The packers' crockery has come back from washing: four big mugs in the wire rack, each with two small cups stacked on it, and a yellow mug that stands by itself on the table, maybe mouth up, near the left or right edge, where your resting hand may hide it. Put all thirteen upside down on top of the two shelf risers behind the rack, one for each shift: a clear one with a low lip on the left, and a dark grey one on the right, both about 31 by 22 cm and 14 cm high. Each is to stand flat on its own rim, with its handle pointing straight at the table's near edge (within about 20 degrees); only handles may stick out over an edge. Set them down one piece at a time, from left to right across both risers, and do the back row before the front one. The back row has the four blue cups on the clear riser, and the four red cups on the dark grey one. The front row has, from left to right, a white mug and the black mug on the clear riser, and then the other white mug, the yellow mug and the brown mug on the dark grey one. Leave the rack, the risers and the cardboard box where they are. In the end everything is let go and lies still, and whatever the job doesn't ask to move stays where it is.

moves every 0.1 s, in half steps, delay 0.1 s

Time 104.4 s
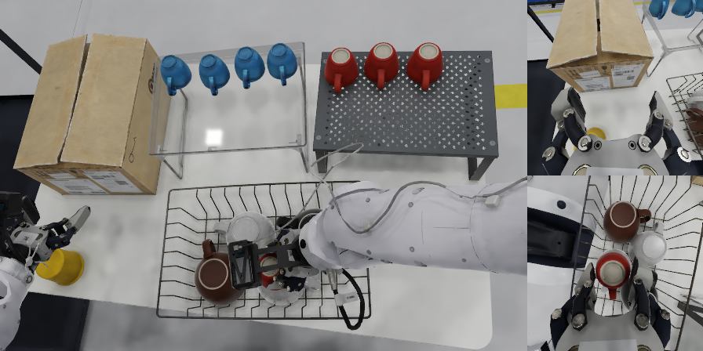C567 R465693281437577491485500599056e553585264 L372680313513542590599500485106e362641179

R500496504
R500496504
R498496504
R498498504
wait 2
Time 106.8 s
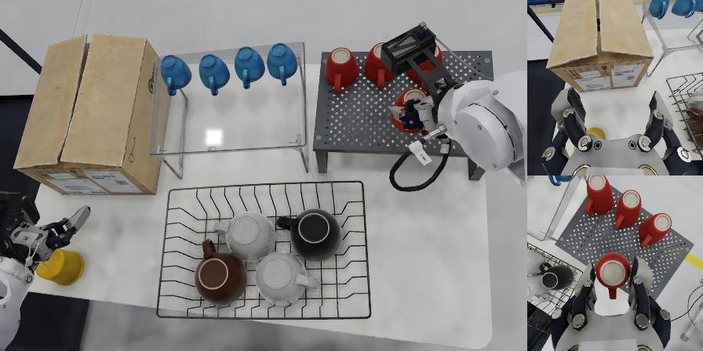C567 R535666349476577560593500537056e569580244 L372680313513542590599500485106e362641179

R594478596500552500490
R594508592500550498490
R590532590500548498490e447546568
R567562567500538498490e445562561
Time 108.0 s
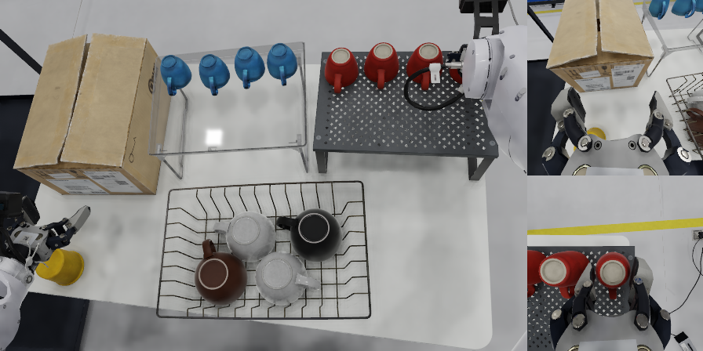C567 R561682374508577564599500487064e551596263 L372680313513542590599500485106e361641179

R498504498
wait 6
R500486500 L510502500498504500500
R500472500 L518504497494508500500
R500448498 L558514493484524503500
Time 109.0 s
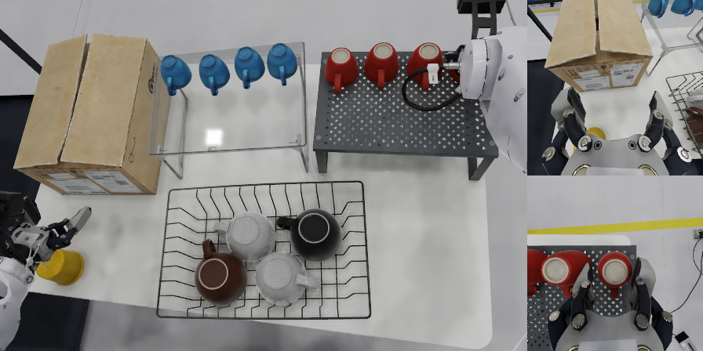C567 R561681374508577564599500487063e553594262 L373681312516545588598500483106e360642181

R498436492500498500500 L594520492476540507500
R482446459496494500500 L622524491470554511500
R469462427492492500500 L636528488469560515500
R451468396486488503540 L640528488469562521500
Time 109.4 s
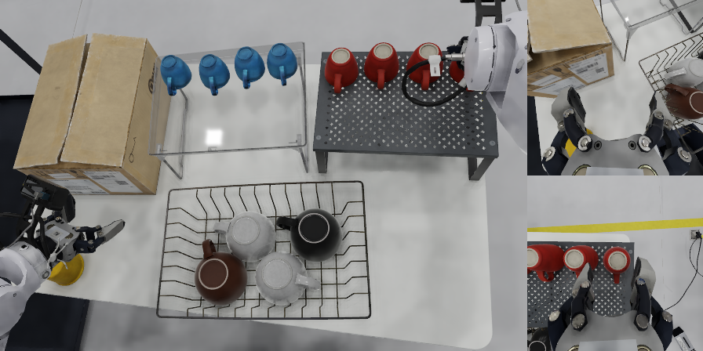C567 R557672365506579561600500490063e561587255 L396687309539564566586500449106e355644193

R445462382486486503540 L641532486471562523500
R440460377486484501532e556484409 L640530490475562527500
R440462375486484501513e548494412 L640532488475562531500
R436464375486486503500 L644536490481562533500
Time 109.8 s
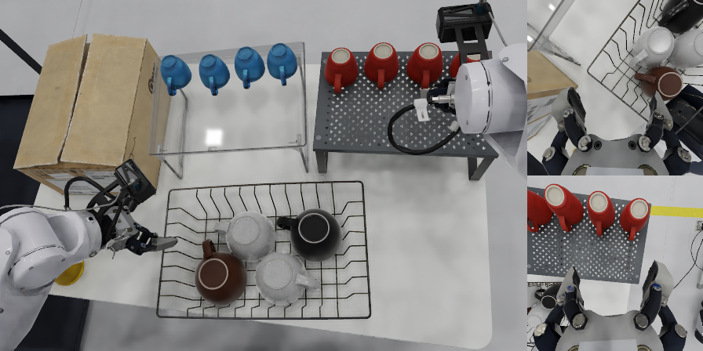C567 R545665340500585552600499501105e571582239 L423695305545584530556500417106e358649218

R438464375486486501500 L644542490485562533500
R445464390488486501500 L626552486487556533500e584488624
R454470402490488500500 L610558489491548530500e581476608
R471480439494494500500 L564546493497532522500
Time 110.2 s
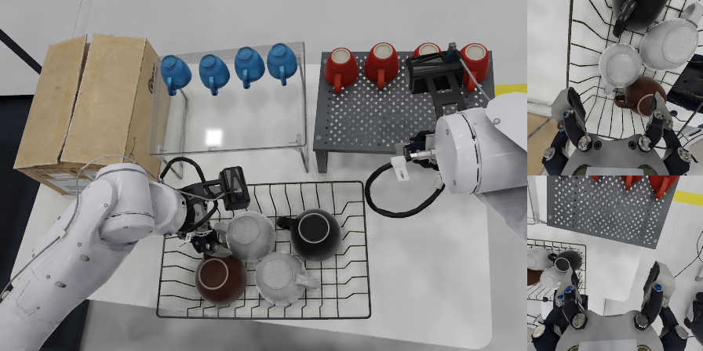C567 R533659316496590543599500510105e576581227 L449705303531595506519500402106e373649241

R485488469 L534526496499516512500
R496494490 L508512500498506504500
R500498496 L504504500e495492512
Le490494510
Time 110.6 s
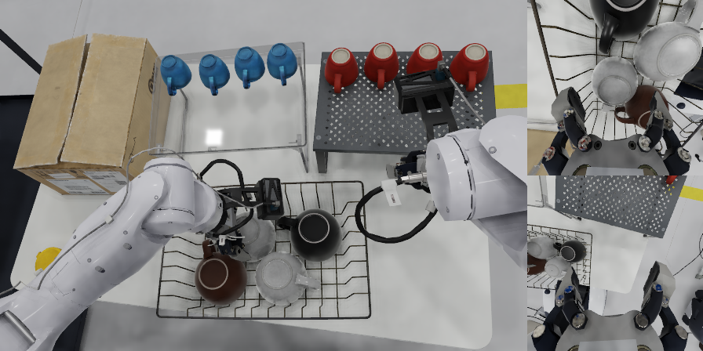C567 R531658313495591542599501511105e577581223 L453708302528596503511500401106e379647248

hold
hold
hold
L500504500
L500506500
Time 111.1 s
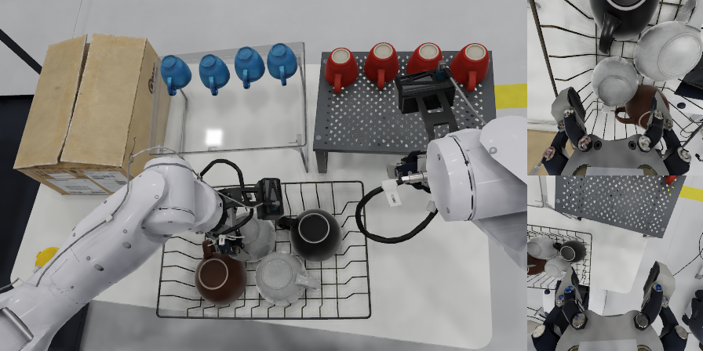C567 R531658313495591542599500511105e577581223 L453708303527596503511500401106e378647249

L500520500
L500534500e492494508
L500546496500500502500e494494508
L496552498
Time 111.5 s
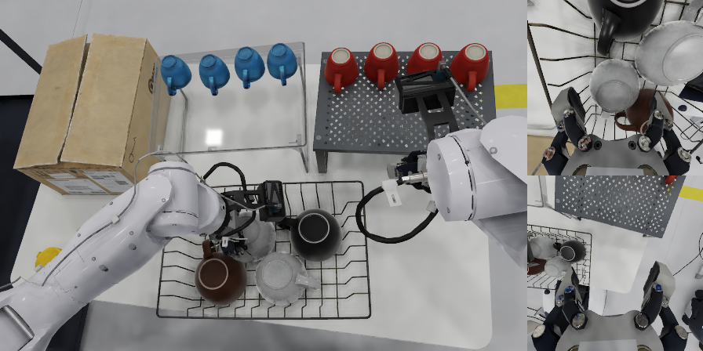C567 R532658312495591542599500511105e577581223 L453714303527596504512500401106e378646249

L498548496502500500500
L502542496
L500528496
L500516498
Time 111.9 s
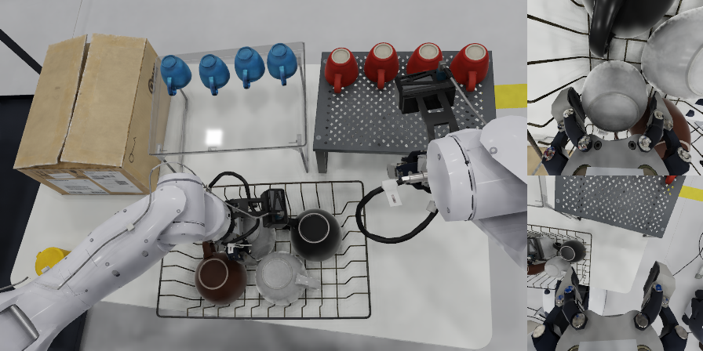C567 R532658312495591542599500511105e577581223 L453722303527596505512501401106e378647249

L502506498500500500473
L500502498500500502473
L500500498500500500478
L502500498500500500479
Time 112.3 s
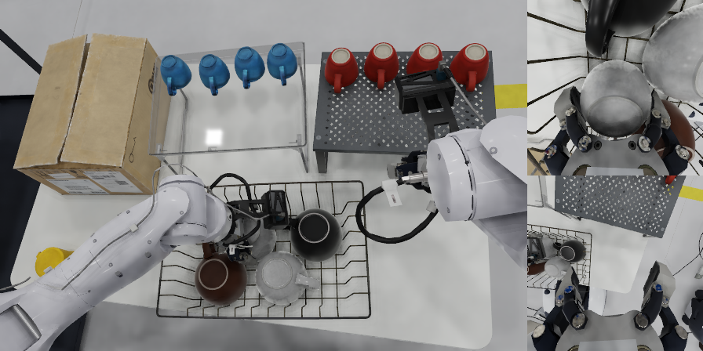C567 R532658312495591542599500511105e577581223 L453723303527596505512502401101e379647249

L502500498500500500479
L502494498
L502488498
L502464500
L502446502
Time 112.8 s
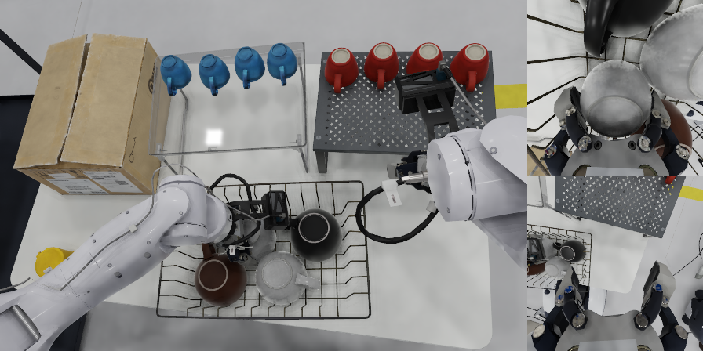C567 R532658312495591542599500511105e577581223 L453720302526596504512501401101e378647249

L504438504
L504436506
L502452508
L504470508
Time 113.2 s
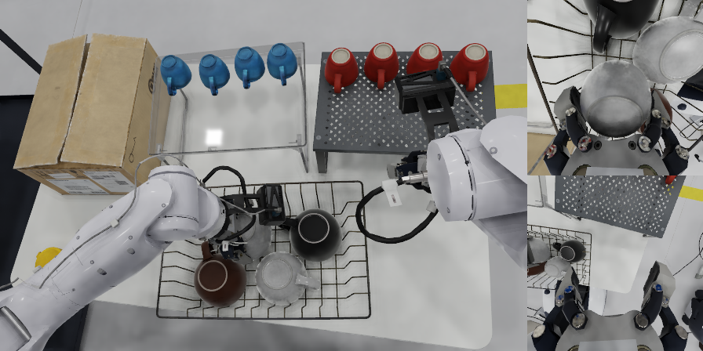C567 R532658312495591542599500511105e577581223 L453709302527596504512501401101e376646250

L502486504e489490515
L502492504e489490515
L500496506
L502496504
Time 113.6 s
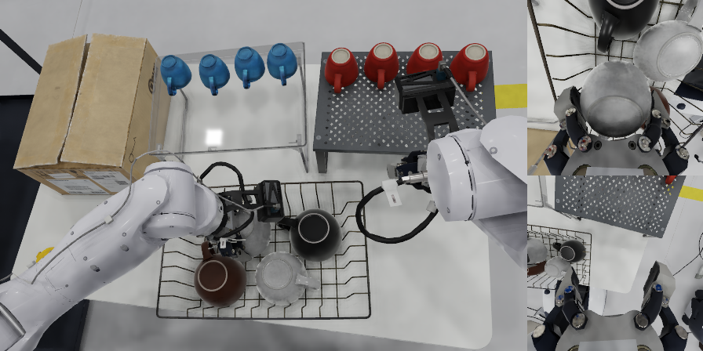C567 R532658312495591542599500511105e577581223 L453708302527596504512501401101e375645251

L502496504
L502496504
L502496502
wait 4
L496486506500496500490
L495474512500490500490
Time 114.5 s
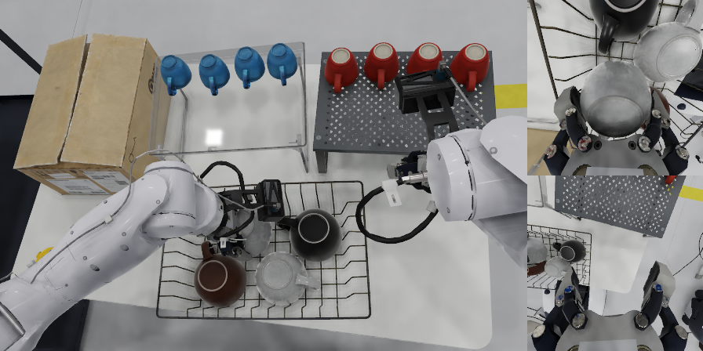C567 R532658312495591542599500511105e577581223 L453707302527596504513501401101e375644252

L482428543500468500490
L471388563500448500490e484472537
L466362590504434498490e477450561
L458362598504428500490
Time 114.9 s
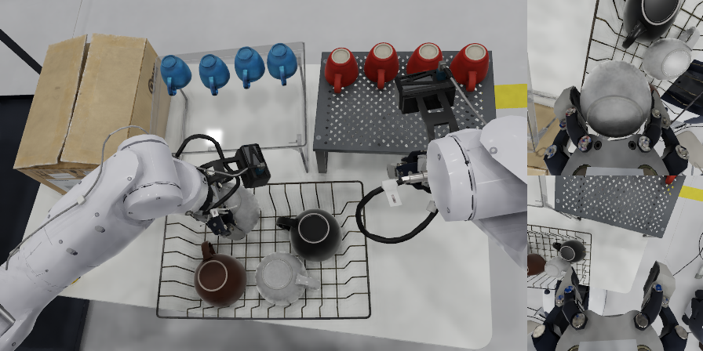C567 R532658312495591542599500511105e577581223 L448688313524596512547500412101e372638259

L456392598502426500490
L452422600504428502490e481414569
L450462594500426502490
L448482598500424504490
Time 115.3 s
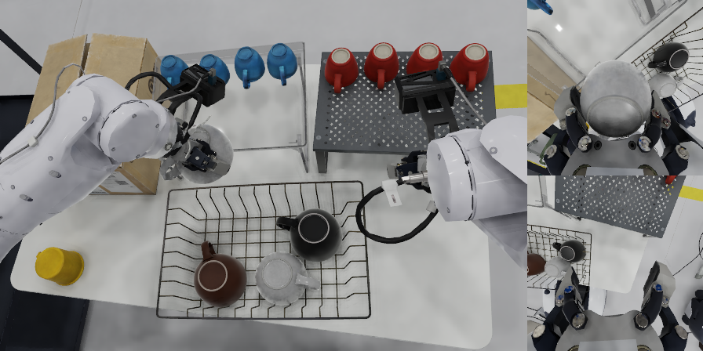C567 R532658312495591542599500511105e577581223 L439670333514596525587500450101e370625272

L452508592498424502490
L456520592500424500490e541468528
L458532582498432500490e545470524
L457534576498440502490
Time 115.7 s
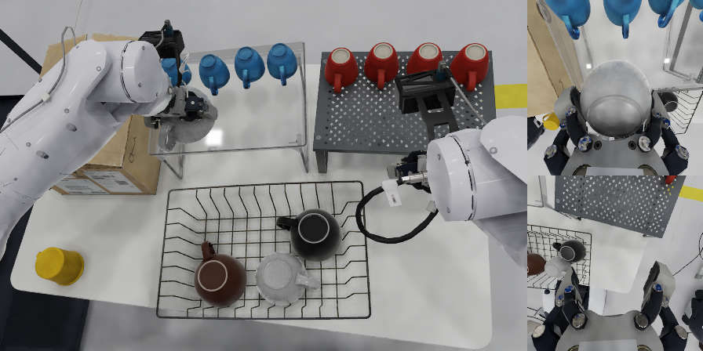C567 R532658312495591542599500511105e577581223 L431673351500596528600500502101e377620277

L474526545498460500490
L485514521500480500490
L496504508500492500490
L498502502
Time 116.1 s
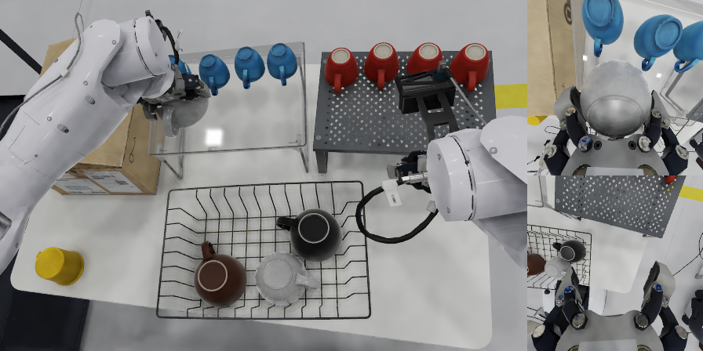C567 R532658312495591542599500511105e577581223 L427677358494596527598500521101e383617278

hold
hold
hold
L498504502
L500506502
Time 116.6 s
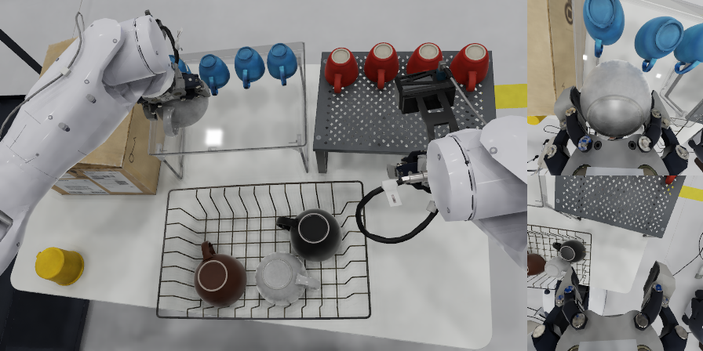C567 R532658312495591542599500511105e577581223 L427677358494596527598500522101e384617278

L500516502
L500526500
L500538498
L500542498
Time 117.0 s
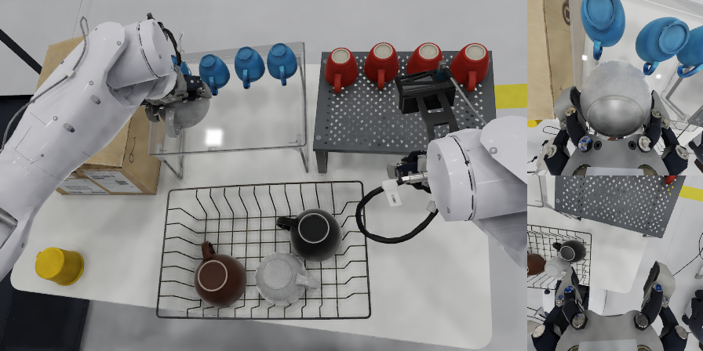C567 R532658312495591542599500511105e577581223 L427681359494596527598500522101e386619278

L500540496
L500536496
L502524496
L502514498
